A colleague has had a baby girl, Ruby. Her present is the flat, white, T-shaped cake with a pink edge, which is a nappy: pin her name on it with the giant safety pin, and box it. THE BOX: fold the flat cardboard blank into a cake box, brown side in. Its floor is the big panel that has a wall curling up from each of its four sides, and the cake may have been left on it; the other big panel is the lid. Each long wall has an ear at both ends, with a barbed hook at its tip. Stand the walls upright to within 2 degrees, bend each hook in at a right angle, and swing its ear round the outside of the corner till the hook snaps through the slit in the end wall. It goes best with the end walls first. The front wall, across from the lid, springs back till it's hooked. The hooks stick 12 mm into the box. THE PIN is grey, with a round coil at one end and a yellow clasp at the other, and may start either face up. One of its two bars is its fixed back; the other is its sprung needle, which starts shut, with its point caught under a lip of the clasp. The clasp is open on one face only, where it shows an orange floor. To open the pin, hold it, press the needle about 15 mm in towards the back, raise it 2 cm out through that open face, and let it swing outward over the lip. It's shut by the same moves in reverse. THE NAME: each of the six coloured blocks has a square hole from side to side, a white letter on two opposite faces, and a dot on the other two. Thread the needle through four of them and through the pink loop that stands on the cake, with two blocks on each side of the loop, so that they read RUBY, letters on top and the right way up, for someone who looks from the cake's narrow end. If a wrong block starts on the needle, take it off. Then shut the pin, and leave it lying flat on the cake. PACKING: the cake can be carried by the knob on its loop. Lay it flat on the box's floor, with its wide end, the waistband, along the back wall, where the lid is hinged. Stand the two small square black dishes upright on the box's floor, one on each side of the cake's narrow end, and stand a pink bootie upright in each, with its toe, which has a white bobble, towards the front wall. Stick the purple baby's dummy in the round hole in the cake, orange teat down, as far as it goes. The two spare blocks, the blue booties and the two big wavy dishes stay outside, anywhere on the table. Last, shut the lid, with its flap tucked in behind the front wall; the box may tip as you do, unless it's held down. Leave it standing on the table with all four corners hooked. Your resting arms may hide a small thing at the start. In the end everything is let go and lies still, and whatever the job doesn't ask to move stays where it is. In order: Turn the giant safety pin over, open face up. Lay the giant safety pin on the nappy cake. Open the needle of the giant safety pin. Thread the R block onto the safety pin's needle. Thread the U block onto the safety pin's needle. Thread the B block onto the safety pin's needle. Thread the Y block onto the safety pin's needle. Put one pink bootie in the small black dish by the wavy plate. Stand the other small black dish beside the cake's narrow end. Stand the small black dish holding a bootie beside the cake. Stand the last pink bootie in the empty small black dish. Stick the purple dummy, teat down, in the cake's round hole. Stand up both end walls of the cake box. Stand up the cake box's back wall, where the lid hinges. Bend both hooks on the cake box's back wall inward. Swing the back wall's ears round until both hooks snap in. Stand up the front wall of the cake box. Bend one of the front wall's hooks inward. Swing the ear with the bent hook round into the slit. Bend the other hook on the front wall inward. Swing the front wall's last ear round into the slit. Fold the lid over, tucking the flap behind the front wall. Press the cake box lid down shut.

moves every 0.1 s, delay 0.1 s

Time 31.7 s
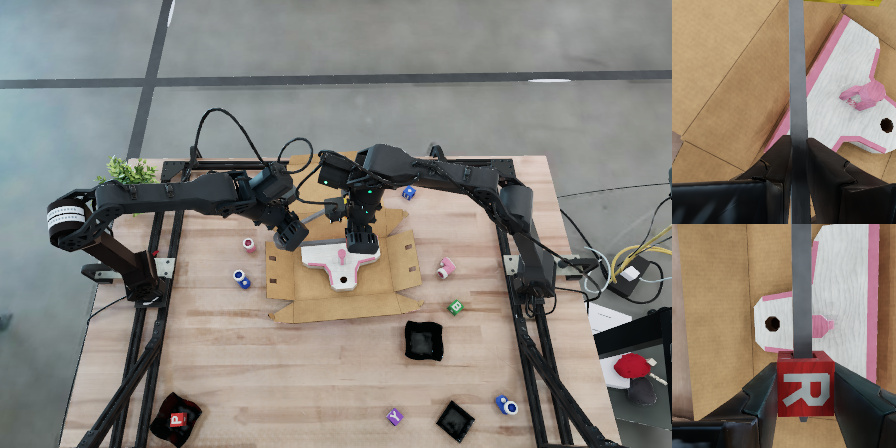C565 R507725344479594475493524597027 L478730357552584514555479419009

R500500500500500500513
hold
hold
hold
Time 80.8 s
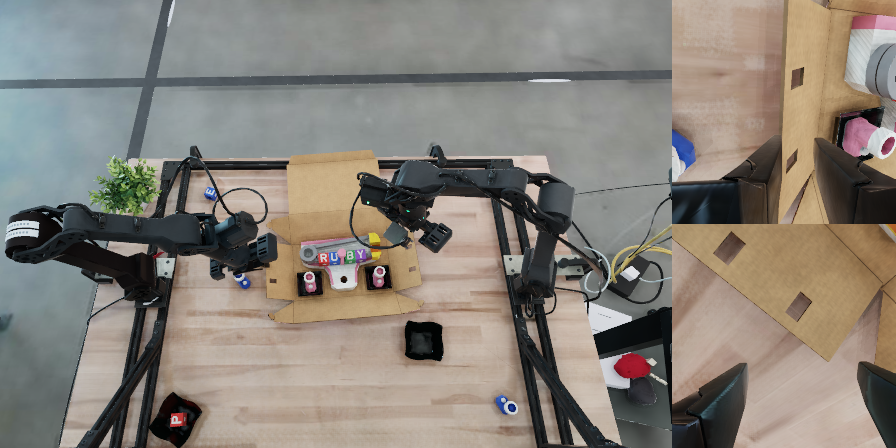C565 R550740358521598501435513575048 L456747336549587504587451509018

R546499546505541492493 L498501500
R546500546504541492500
R546500546504542493500
R546500546505542493500
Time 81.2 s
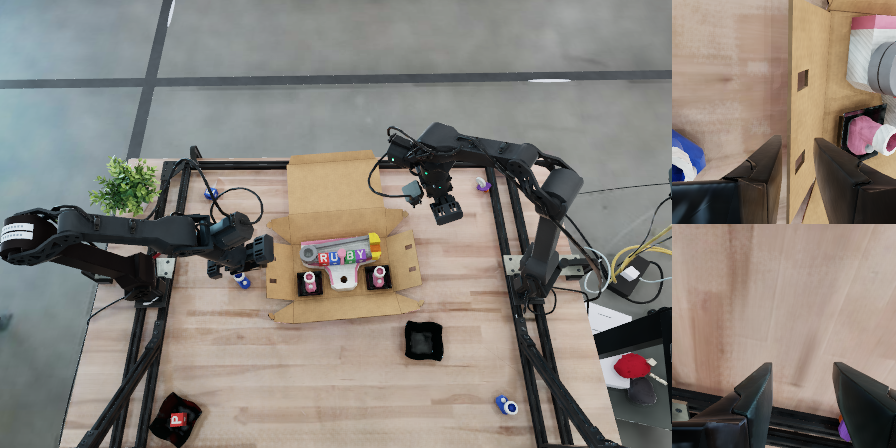C565 R568740377530595494488510599032 L455748336550587505586450506018

R545499545505542492500
R543501544505540492500
R542504543504539493500
R534508535504532495500
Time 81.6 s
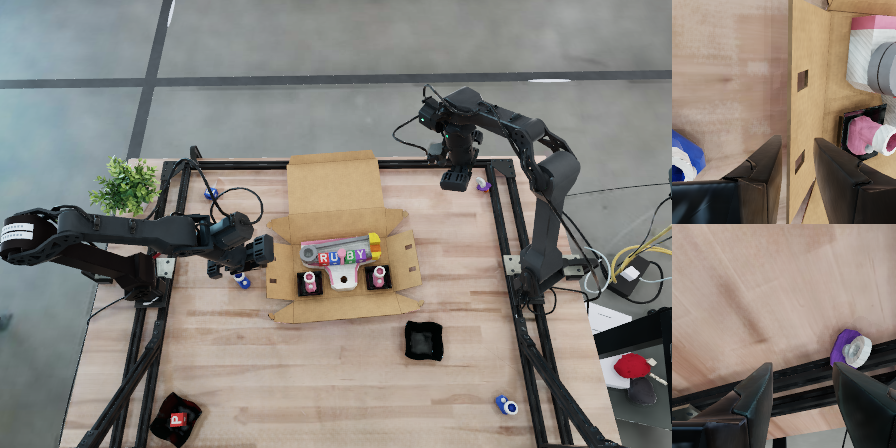C565 R586740395533593482545501589032 L455748337550587505586450506018

R526510527503525496500
R515509515502516497500
R509508509501510498500
R503504504501504499500
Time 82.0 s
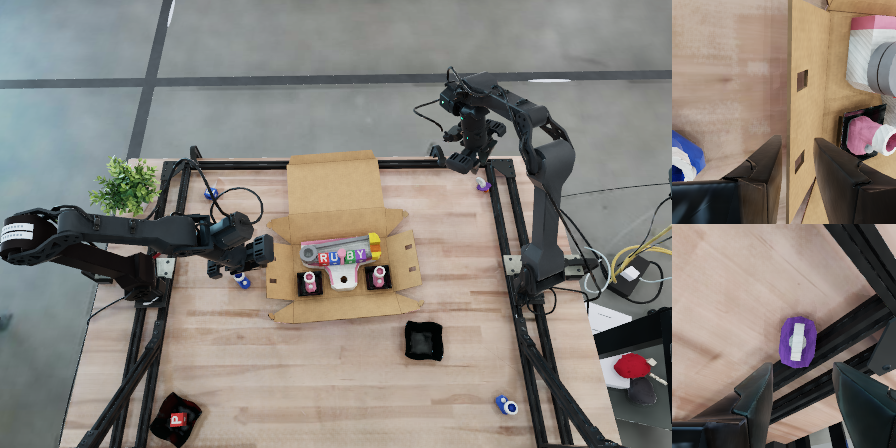C565 R595744405531592475570495571032 L455747337550587505586450506018

R501501501
hold
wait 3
R501508497503499498500
R503516492506498496500
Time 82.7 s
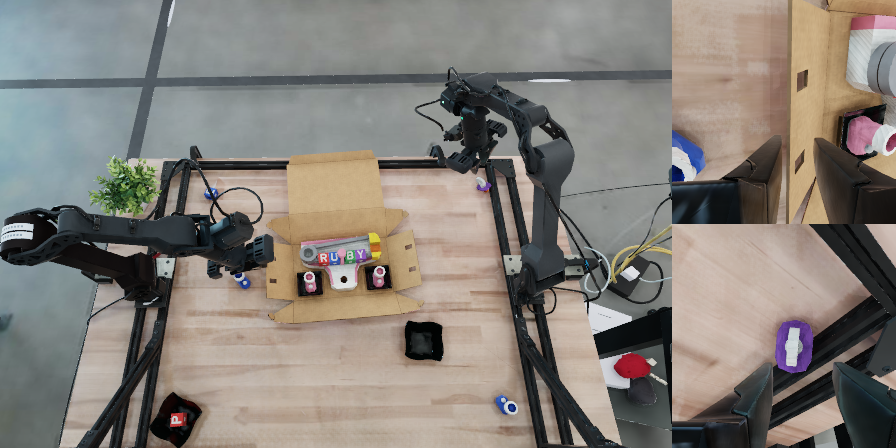C565 R596745405532591475572494570032 L455747337550587505586450506018

R505520492505499496500
R507520495503500497500
R508518496
R507516498
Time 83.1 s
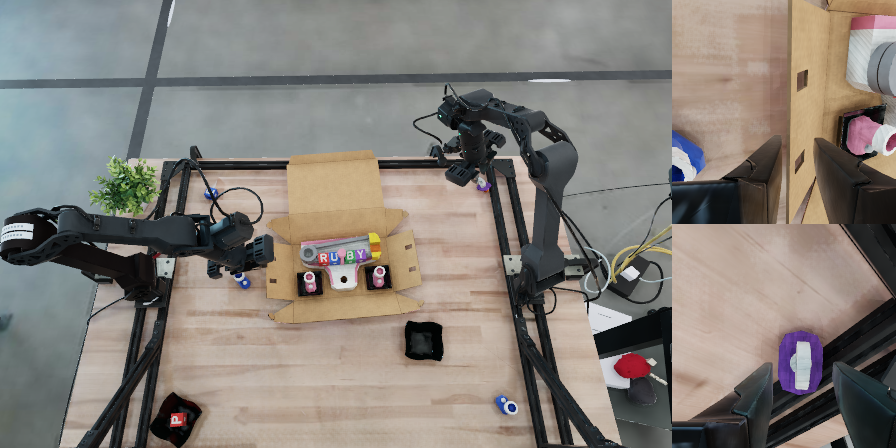C565 R598753402536591481570487570032 L455747337550587505586450506018

R504509498500499500469
R502503499500499500469
R500501500500500500481
R500500500500500500494
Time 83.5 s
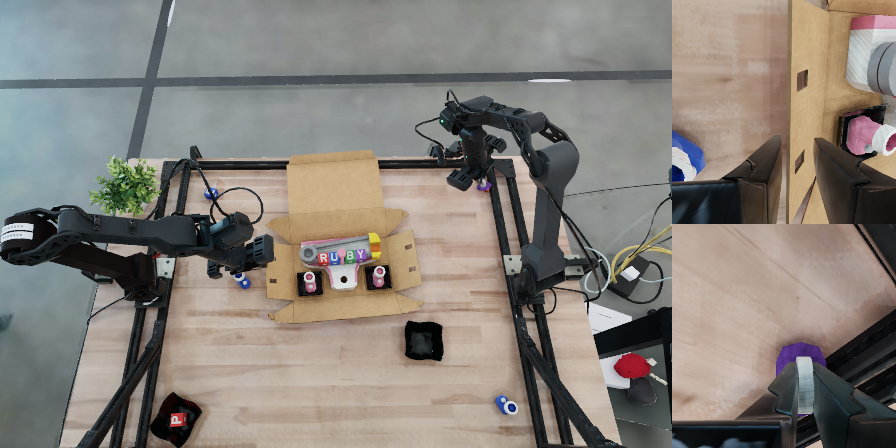C565 R599756402537591482570486570007 L455747337550587505586450506018

R500499500500500500494
R500500500500500500494
R500494500
R500488500
R496476497502500502494
R493467494503500504494
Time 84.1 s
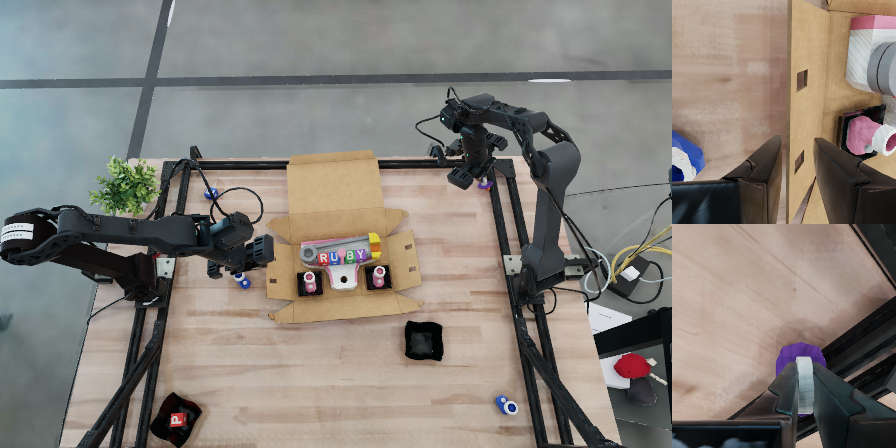C565 R599753401536591482570486570007 L455747337550587505586450506018

R480460485505501507494
R469458478506502508494
R457469469507502509494
R451481464507501509494
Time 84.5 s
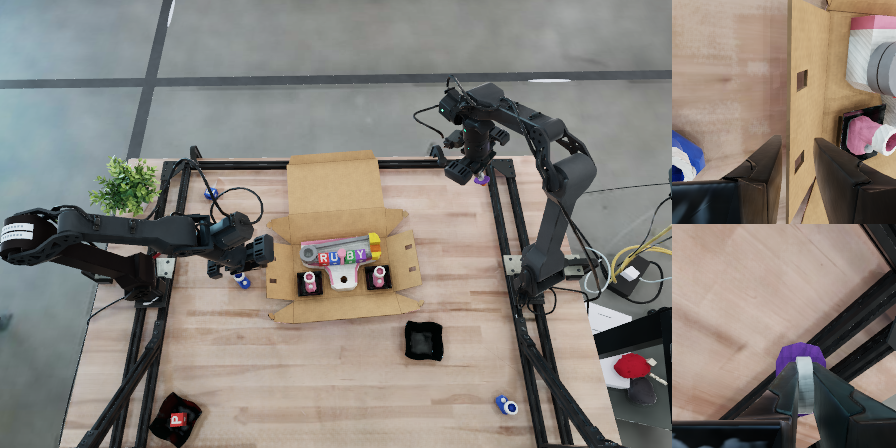C565 R590737395528595488572487568007 L455747337550587505586450506018

R447492461507501509494
R446497461506502510494
R447499461506502510494
R447500461507501509494
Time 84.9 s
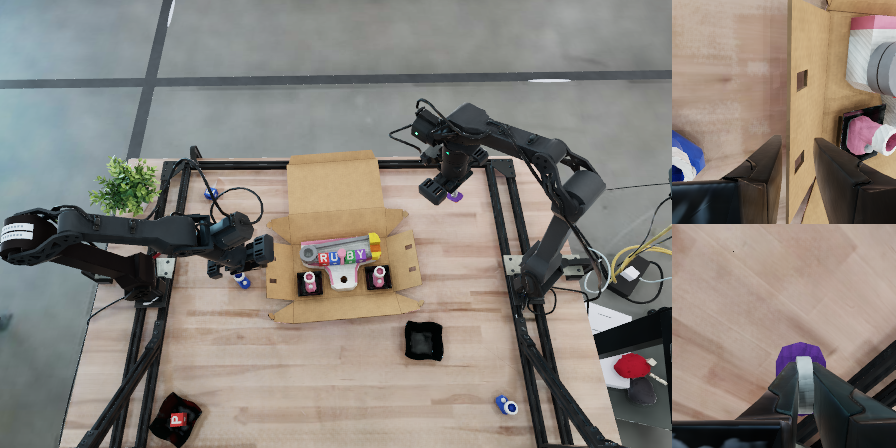C565 R569734380516599497575490566007 L455747337550587505586450506018

R447500461507501509494
R446499461507502509494
R447499461506502509494
R447498462507502509494
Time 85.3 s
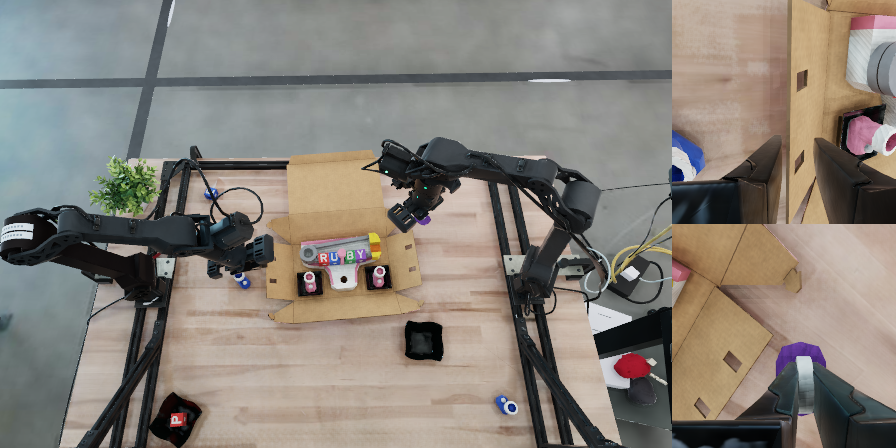C565 R547733364504600507577492563007 L455747337550587505586450506018

R446499462507502509494
R446499462507502509494
R447499461507502509494
R447498461507502509494
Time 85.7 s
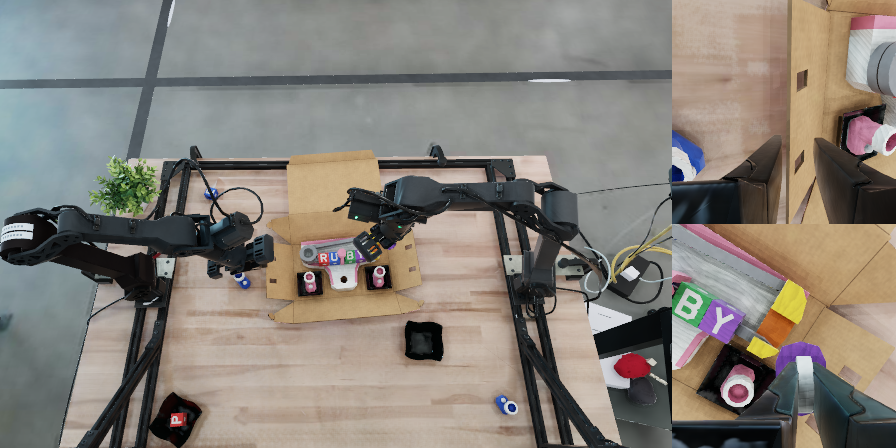C565 R526733349492598518579495561007 L455747337550587505586450506018

R449501463506501509494
R451504465506502509494
R466514476505501507494
R479522486504501505494
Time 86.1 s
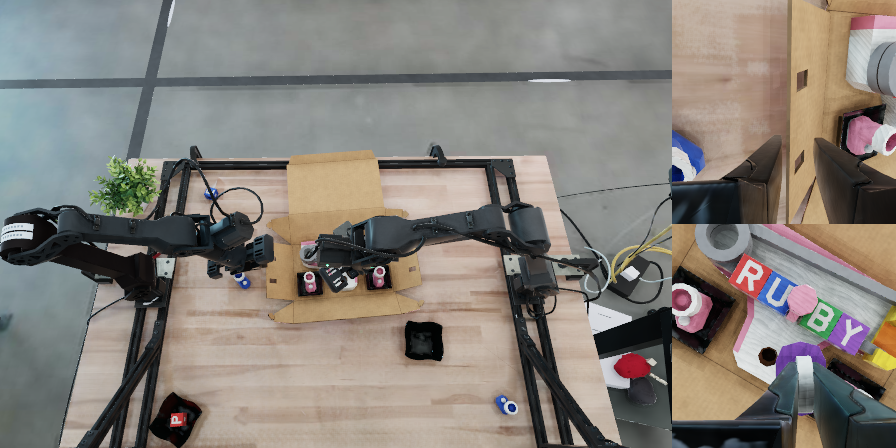C565 R506735334481594527581499559007 L455747337550587505586450506018

R491521495502501502494
R497514499
R500505500
R500502501
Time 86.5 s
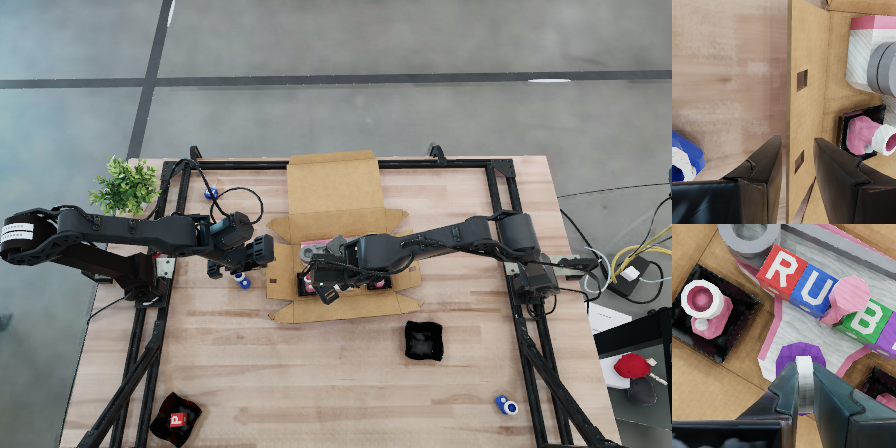C565 R503742332479593530581500559007 L455747337550587505586450506018

hold
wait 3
R500509500500500501494
R500516500
R500518500
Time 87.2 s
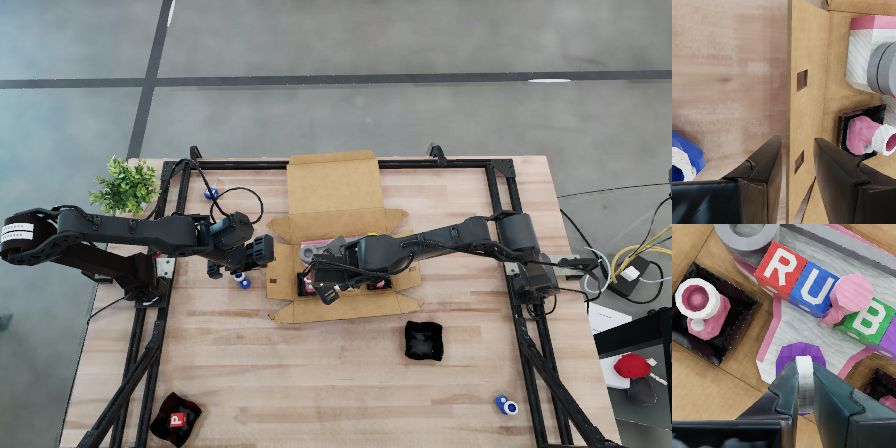C565 R503744332478593530581500559007 L455747337550587505586450506018

R500514500
R500512500
R500511500
R500507500500500500514
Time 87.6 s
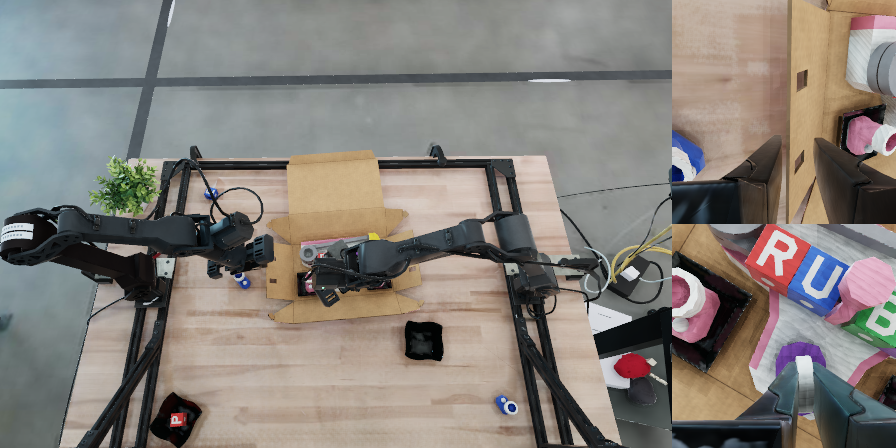C565 R503750333478593530581500558007 L455747337550587505586450506018

R500503499500500500513
R500501500500500500511
hold
hold
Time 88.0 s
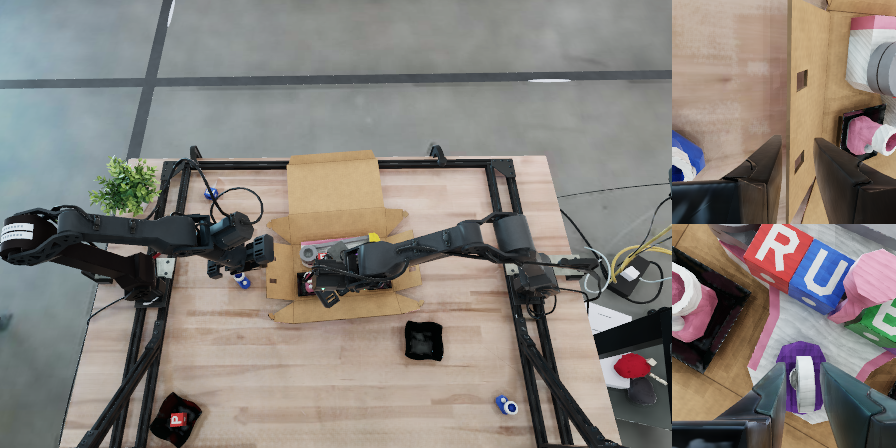C565 R503751333478593530581500558018 L455747337550587505586450506018

hold
R501493498
R502486497
R508479498497502502500
R515476500494504504500
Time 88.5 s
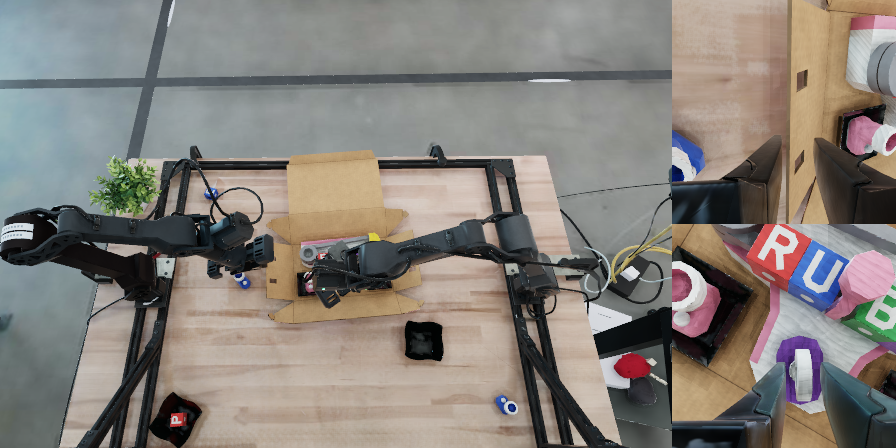C565 R504748332478593530581500558019 L455747337550587505586450506018

R533486507489509508500
R548498513485512510500
R557506518482513511500
R557507518481513512500
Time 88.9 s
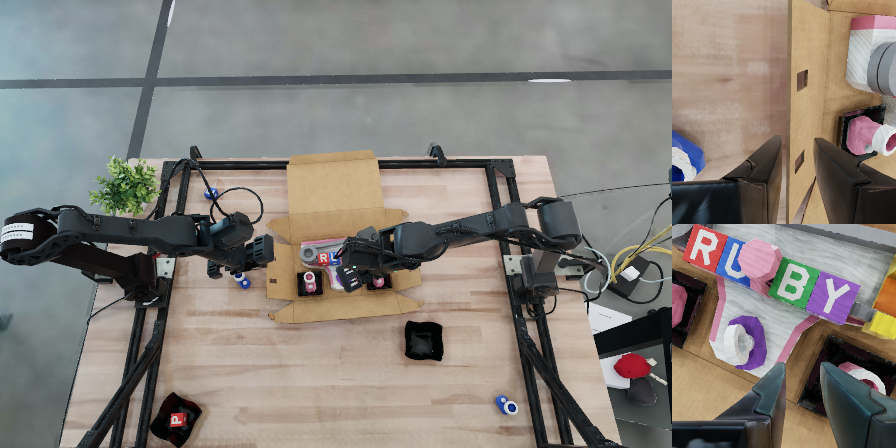C565 R518743335471594518587518545019 L455747337550587505586450506018

R557509518482513512500
R556509518482514512500
R547507514485511511500
R539506512488509509500
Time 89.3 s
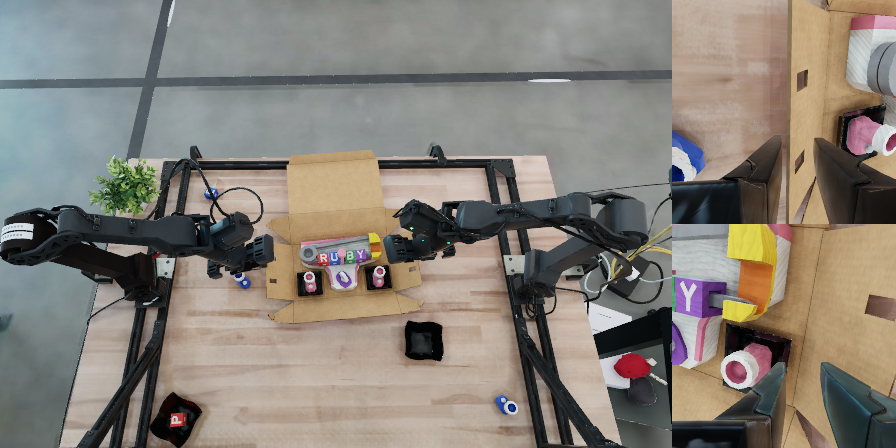C565 R541746343457590502589542520019 L455747337550587505586450506018

R526503507492506506500
R518502505494504504500
R508501502497501502500
R502500501
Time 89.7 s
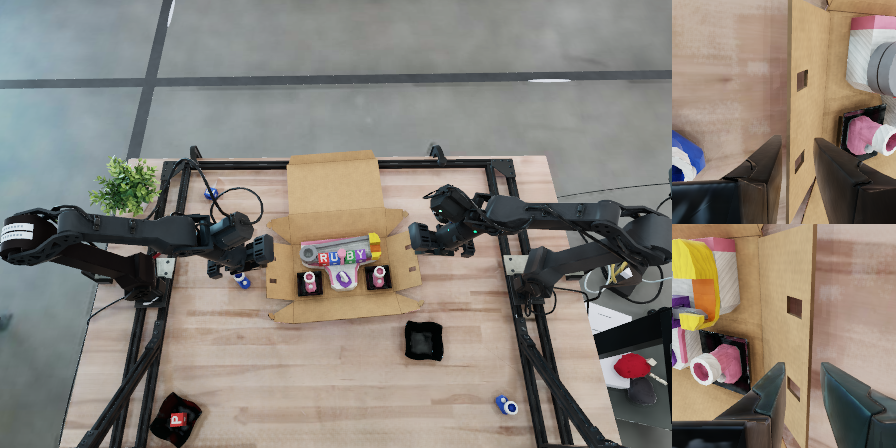C565 R551747346450586496586550507019 L455747337550587505586450506018

hold
hold
hold
hold
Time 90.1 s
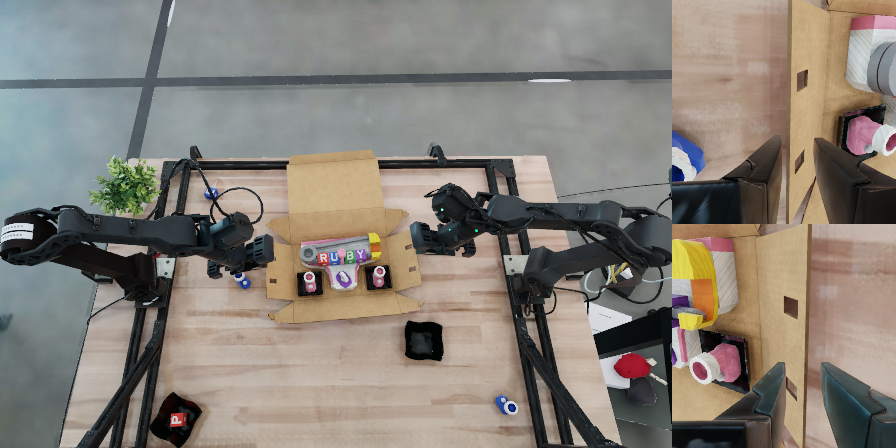C565 R551747346450586496586551507019 L455747337550587505586450506018

hold
R496507500 L503507501
R492513499 L507514501
R490516499 L509516500
R491516499 L509516500
R492505499500500495500 L508505501499500505500
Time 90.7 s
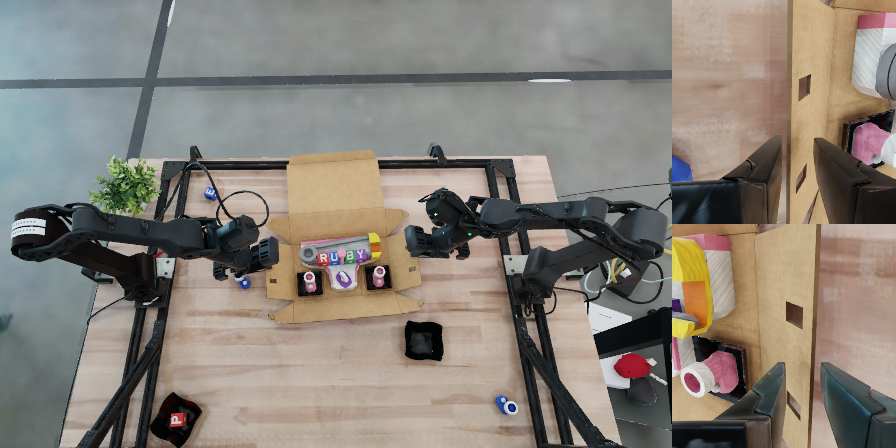C565 R548751346449586496586551507019 L458752337550587505586450506018

R492494499501500490500 L507494501499500509500
R489487500501501485493 L511486501499500514494
R486486499501501483493 L514486501499500517494
R483486498502500482492 L518485502499500518493
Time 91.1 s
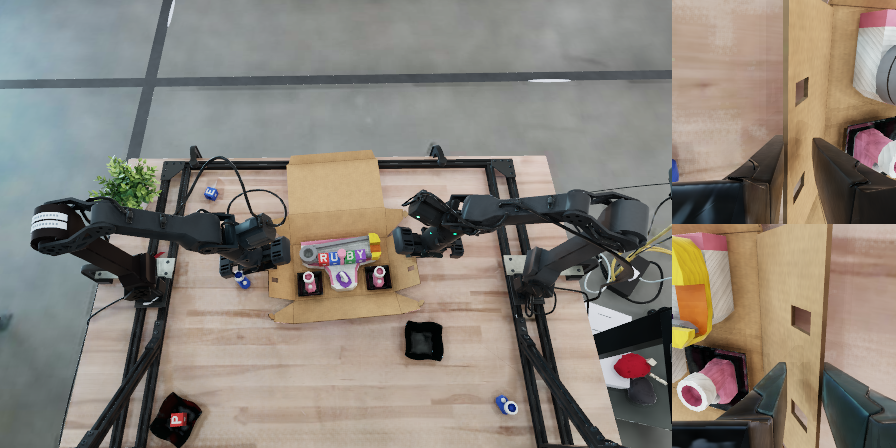C565 R544750345464593497593536507016 L461750337536593503593464507015

R482488498502500482500 L519488501499500518500
R480491498501500482500 L520491501499500518495
R479493498501500483500 L521493501498500518500
R485496499501500486500 L516496501499500514500
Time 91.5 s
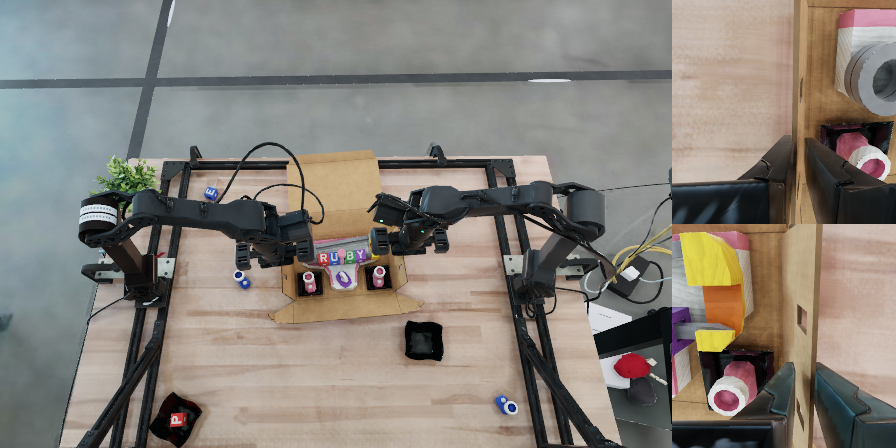C565 R537746345489599499599511508010 L468746338510599501599489507007

R490498499501500490500 L510498501499500510500
R495499499500500495491 L504500501500500505495
R497499500500500499491 L503500500500500502495
L502499500
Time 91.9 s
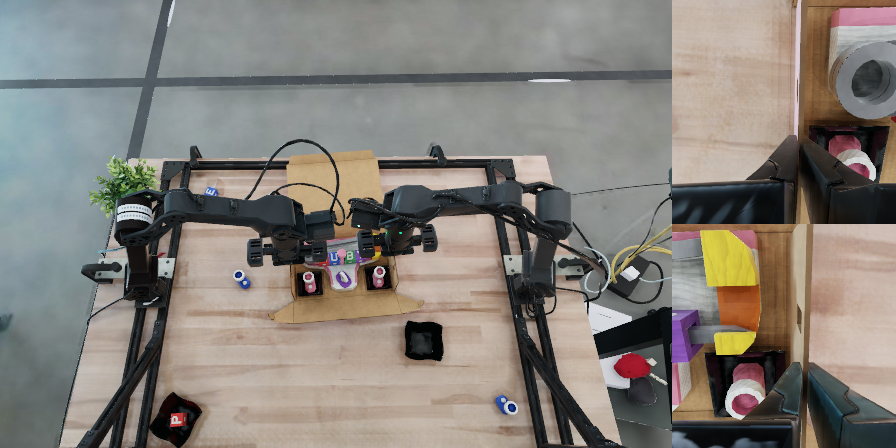C565 R534745344502600500600498508003 L472746338498600500600502507003

hold
hold
hold
R499500500500500500514 L501500500500500499514
R500500499500500500514 L500500500500500500514
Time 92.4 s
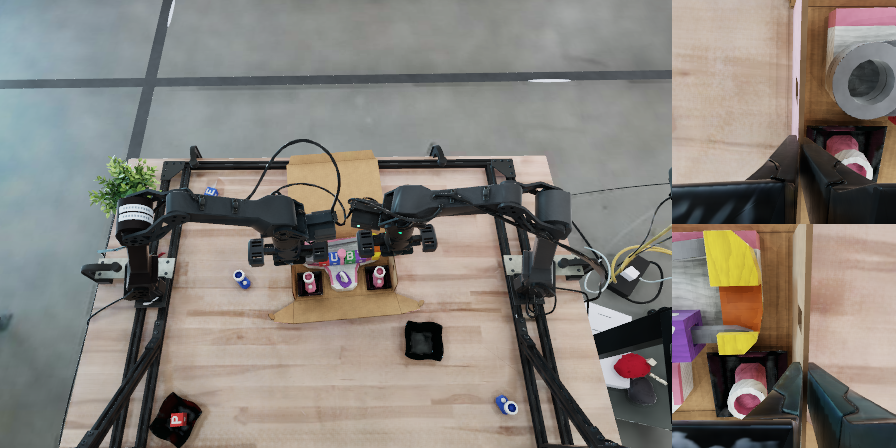C565 R533745344501600500600499508004 L472746338498600500600502507003

R499492500500499500511 L500493500499501500511
R501486500499497500500 L499485500499502500500
R501483508495486502500 L497484508495513497500
R503485516492477503500 L495485515492524495500
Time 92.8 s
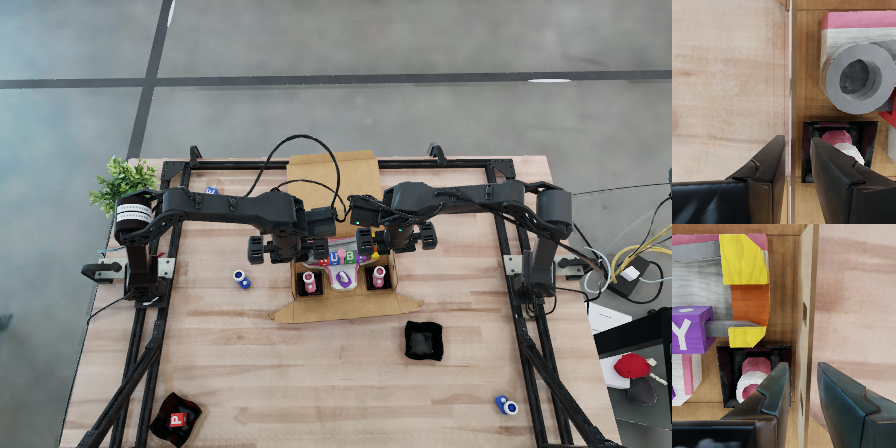C565 R533742345500600499599500512015 L472742339499600499600501504015

R504489526490468506500 L492490525490533492500
R505493531489463508500 L491493530490536490500
R505498535489461512500 L490498534491537486500
R505499535490462515500 L490500534492538483500
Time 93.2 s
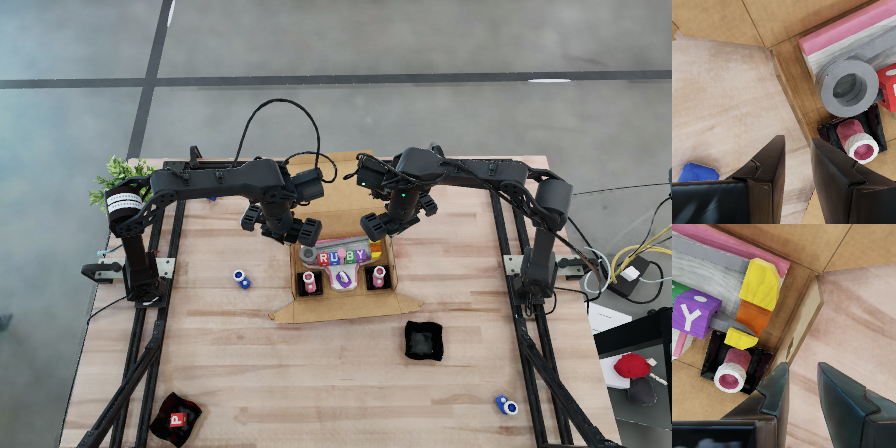C565 R534738356495598482584514553015 L469738349508598484591487462015

R504503534493464519500 L490503534495537480500
R504506534495465522500 L491506533498535477500
R504511532498467523500 L492511531502533475500
R503513531500469525500 L492514530504531475500
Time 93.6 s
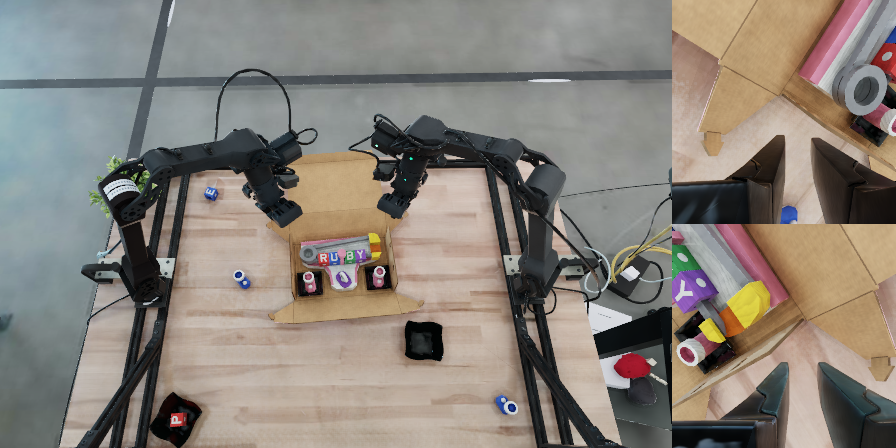C565 R536739369481592466542540582015 L465740363524592470555461426015

R503515525502474522500 L493515523505525478500
R502515518502479519500 L495515518505521481500
R501511510502486513500 L497511510503513487500
R501508506501492509500 L498507507502509492500
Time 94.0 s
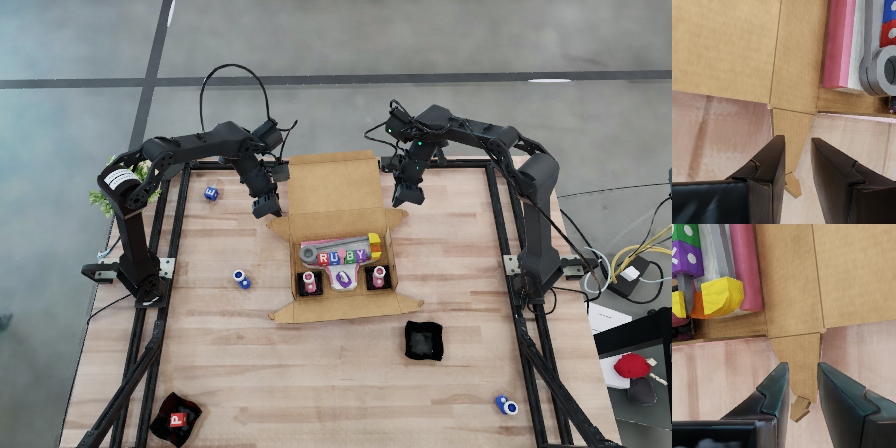C565 R537744378467584458500545589015 L463745372540585465514456411015

R501504502500496504500 L499504502501504497500
L500502500
hold
hold
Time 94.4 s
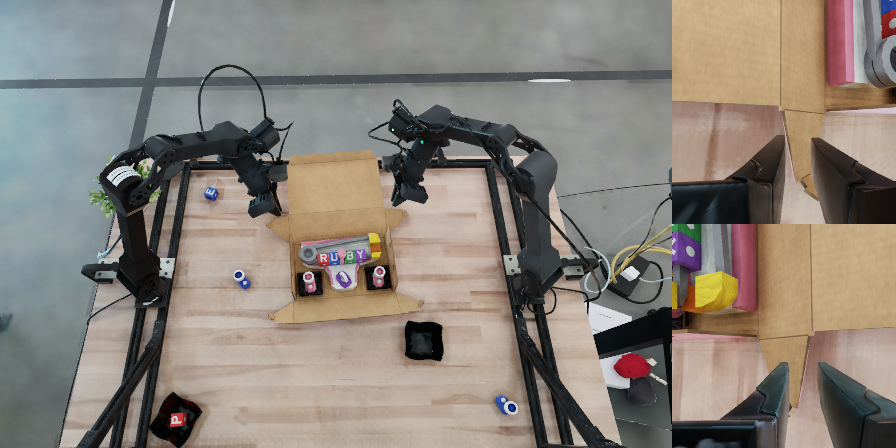C565 R537746380464582456492544589015 L463747373542583463507457410015

hold
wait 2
R497507498 L503507498
R494514496 L506514496
R493517494 L508516496
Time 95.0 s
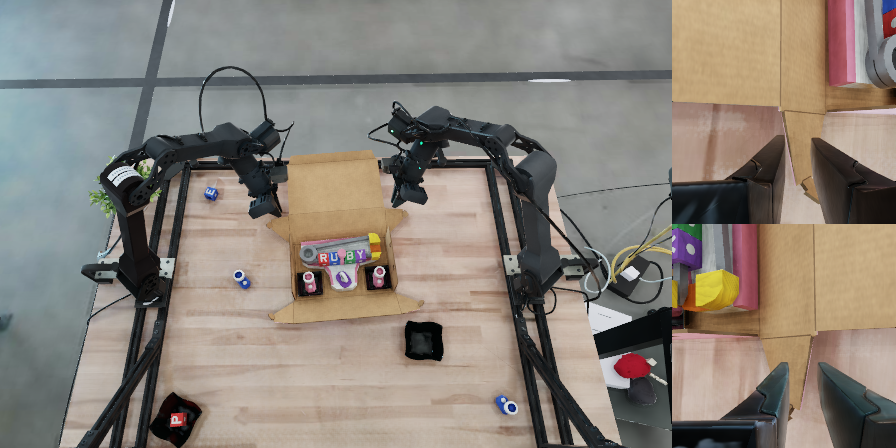C565 R536747379464582456492544589015 L463749372542583463507457410015

R494516494 L507516496
R496509496500500500485 L504509497500500499485
R498503498500500500485 L502504498500500499485
R500501500500500500492 L501500500500500500491
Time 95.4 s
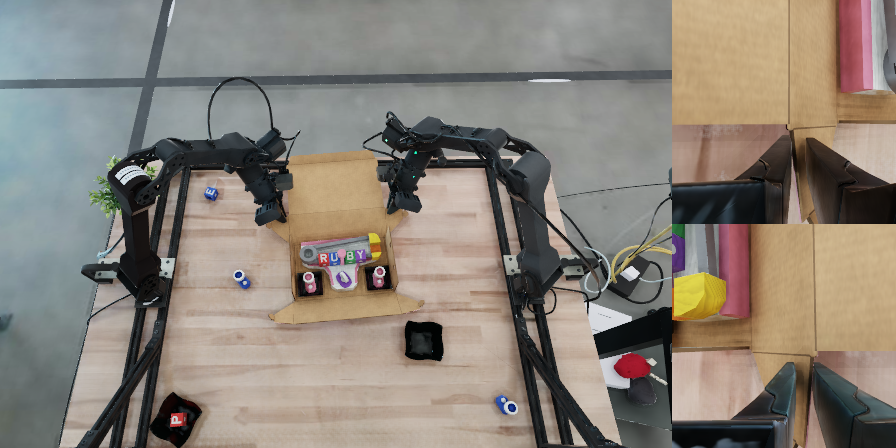C565 R534752377464582456492544589009 L466754371542583463507456410009

R500500500500500500492 L500500500500500500492
R500498498505500500492 L501498499505500500492
R501497496509501500492 L500496497509500501492
R501493494516501501492 L501492494517500501492
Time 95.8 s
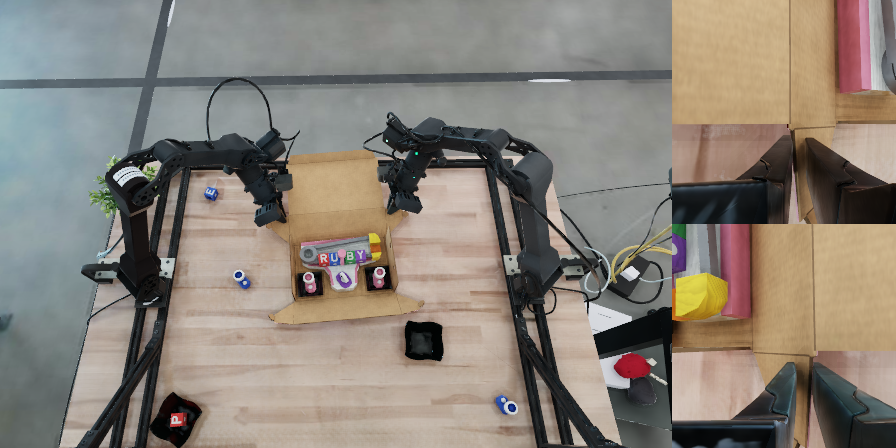C565 R534752376464584459492541591009 L466753370542584466507460409009

R501491492522500502492 L501491492522500501492
R501491489525500502492 L501490490525499502492
R501491489526501502493 L501491489526499502492
R501493487526501502493 L502492488526499502492
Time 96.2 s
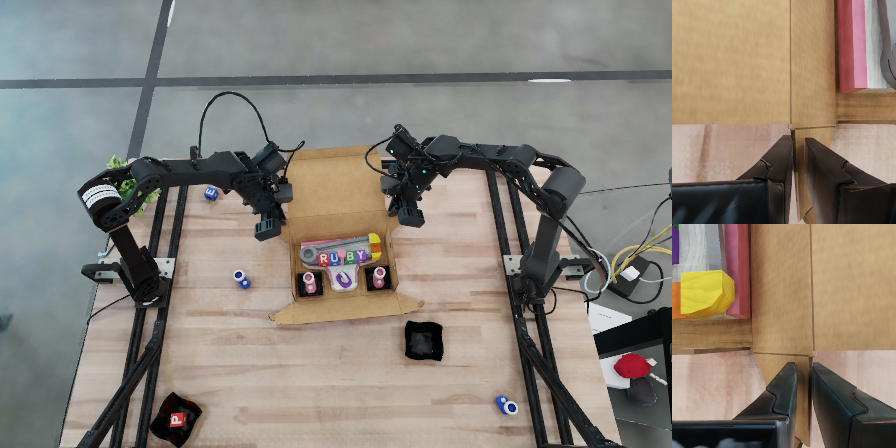C565 R534748373462591486492512599008 L466749367540591493508489401008

R501494487525501502493 L501493487526500502492
R501495486525500503493 L502494486526500502492
R502497486526500502493 L502495486526499502492
R502498486525501502493 L501498486524499502492
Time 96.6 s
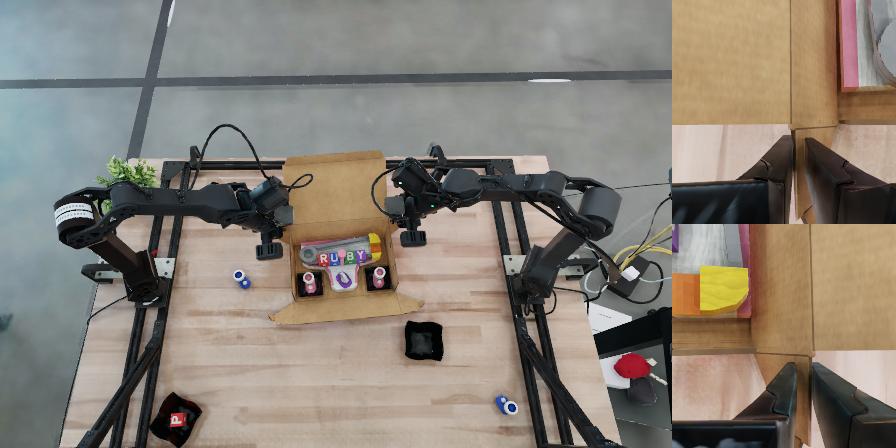C565 R535745367459589519492476597008 L466746362537589527507526404008

R501499486523501502493 L501499487523500501492
R501501489517501501493 L501500490517500501492
R501501493512501501493 L500500493512499501492
R500501497505500501493 L501500497505499500492
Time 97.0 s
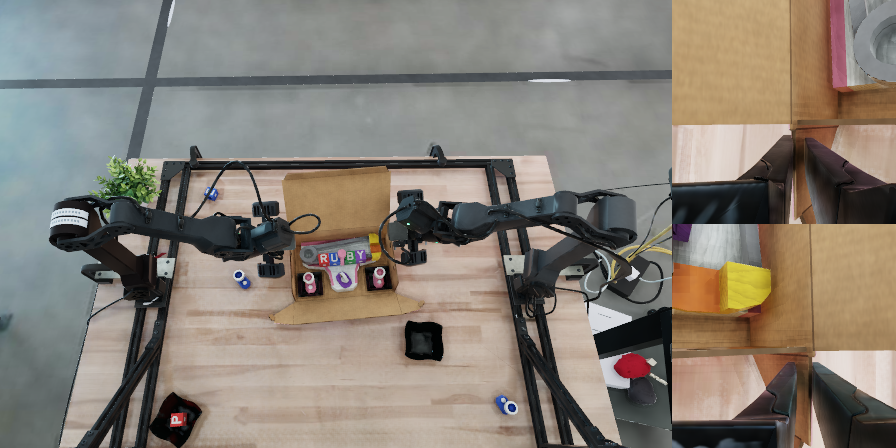C565 R535745363457579544493448585008 L467745358535579551506552415008

R501501498 L501501498
R501501499
R501502499
hold
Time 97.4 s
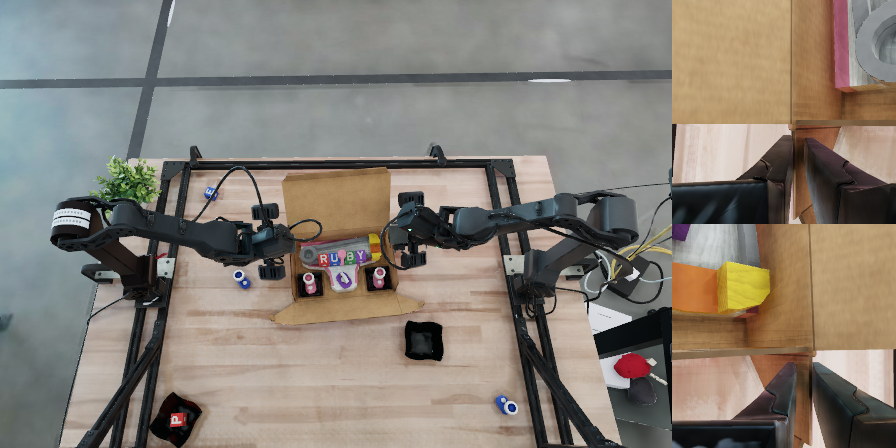C565 R535745363456577547494446584009 L467745357534577554507555417008

R500502499
hold
R500501499500500499514 L500501500500501500514
R500500499500500499506 L500500500500501500506
R500493499499499500500 L500493499
R500484501498500501500 L499485500498500500500
R511482503488500500485 L489482501488500498485
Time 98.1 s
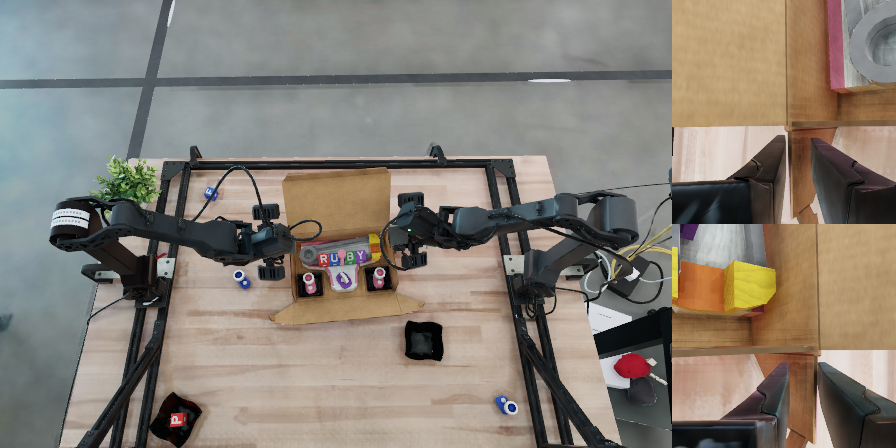C565 R535744362457578545492447585015 L467744357535578552505554416014

R522482506479499499486 L478483503479500497486
R533492509473499499495 L465493503473501497500
R539500510471499499500 L459501504471502496500
R528513507475499499500 L471514502474501496500
